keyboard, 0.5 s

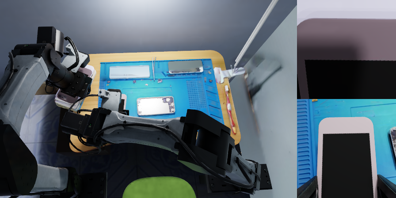R -105 691 215, 6 83 56, 100 -3 -6, 64. L -232 640 295, 7 98 16, 93 -1 -35, 84. Camera 737, 1 93 37, 100 -1 0

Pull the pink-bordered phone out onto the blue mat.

R> d62 r6 w4 q2 x41 L> d29 r1 s17 q4 x41
